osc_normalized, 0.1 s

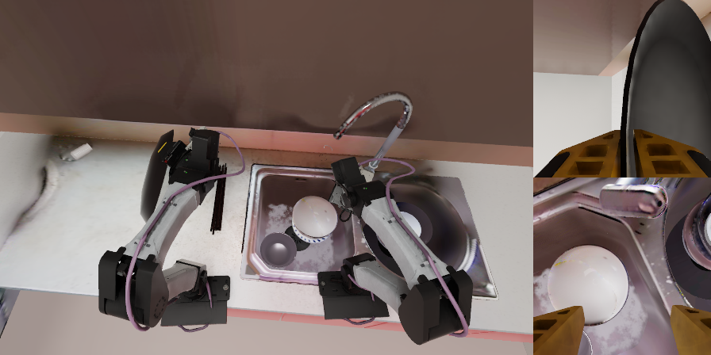R 219 -234 331, 42 -24 -87, -49 -87 0, 56. L 319 292 465, 61 74 -29, -1 -36 -93, 7. Camera -163 36 1095, 52 -3 -85, -4 -100 1

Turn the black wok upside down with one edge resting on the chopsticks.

[0.000, 0.000, 0.000, 0.000, 0.000, 0.000, -0.21, 0.001, -0.041, -0.026, -0.003, 0.009, -0.003, 0.93]
